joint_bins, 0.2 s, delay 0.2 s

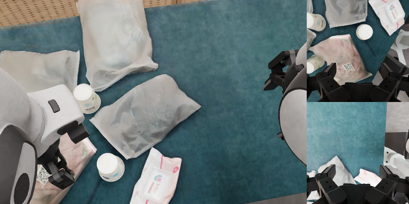R joints 0 -41 -1 -153 1 113 46, 336 -249 318, 2 2 -100, -100 2 -2, 85. L joints -1 -34 -14 -159 -9 126 14, 331 167 239, 0 0 -100, -91 -42 0, 85. Camera 194 -3 783, 38 -6 -92, -15 -99 0

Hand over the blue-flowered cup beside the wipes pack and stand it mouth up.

128 128 128 128 128 128 128 255 132 152 110 126 124 154 88 255
